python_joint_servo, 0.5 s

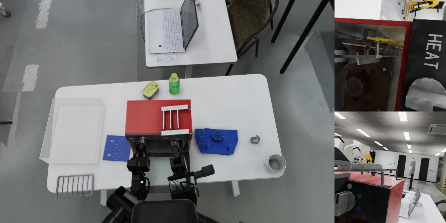R joints -1 -23 59 -123 -72 -50 -32, 430 -47 314, 99 12 -2, 0 -15 -99, 12. L joints 3 23 -39 -98 27 -7 36, 484 100 131, 98 -7 -17, -5 -99 14, 4. Camera 49 -25 1329, 45 0 -89, -5 -100 -2
right.servo_j([-0.015, -0.398, 1.022, -2.153, -1.263, -0.864, -0.552])
right.gripper.move(0.012)
left.servo_j([0.061, 0.397, -0.679, -1.713, 0.473, -0.114, 0.636])
left.gripper.move(0.004)

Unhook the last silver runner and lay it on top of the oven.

right.servo_j([-0.012, -0.398, 1.022, -2.153, -1.262, -0.865, -0.553])
right.gripper.move(0.011)
left.servo_j([0.086, 0.377, -0.667, -1.727, 0.533, -0.162, 0.609])
left.gripper.move(0.000)
